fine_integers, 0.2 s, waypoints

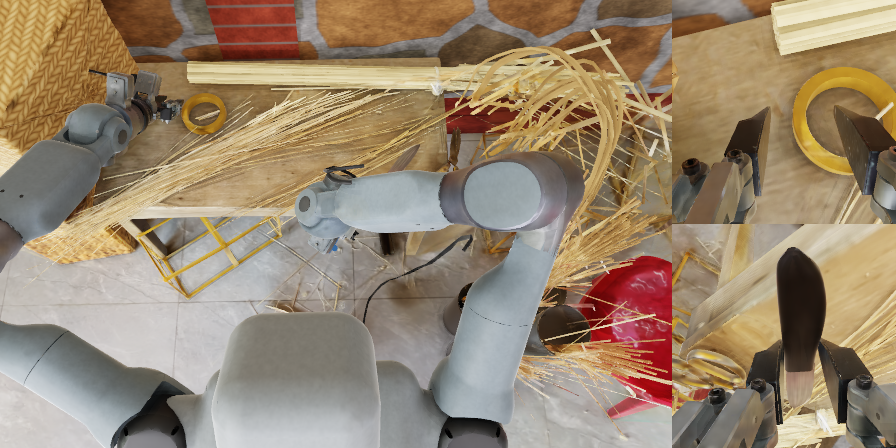R 470 -122 479, 45 -35 -82, 60 80 0, 23. L 699 323 510, 68 -19 -71, -26 -96 0, 39. Camera -8 -36 1572, 35 0 -93, -2 -100 -1
47000,-12236,47930,8118,24239,-2578,2259,69898,32273,50982,27865,-3746,11515,3936

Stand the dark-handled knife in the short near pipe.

46924,-11956,50840,8077,24196,-2499,0,69893,32260,50993,27863,-3745,11514,3994
